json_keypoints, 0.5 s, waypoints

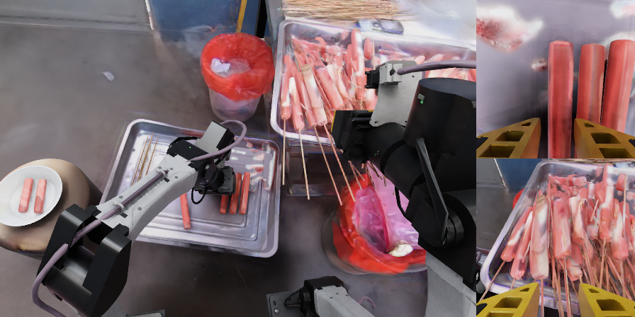R 247 -238 636, 86 -5 -52, -6 -100 0, 27. L 305 -45 280, 13 -33 -94, -23 -93 29, 22. Camera -3 4 996, 47 -12 -87, -14 -99 6
{"right": {"points": [144.6, -231.7, 697.7, 248.7, -214.6, 636.0, 245.8, -261.3, 635.8]}, "left": {"points": [289.5, -5.9, 392.0, 299.8, -64.6, 285.8, 309.5, -25.3, 273.4]}}

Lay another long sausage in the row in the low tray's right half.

{"right": {"points": [144.6, -231.7, 698.4, 248.6, -213.9, 636.4, 245.5, -262.0, 636.2]}, "left": {"points": [242.7, 37.4, 444.0, 266.0, -1.0, 329.7, 267.6, 50.9, 324.5]}}
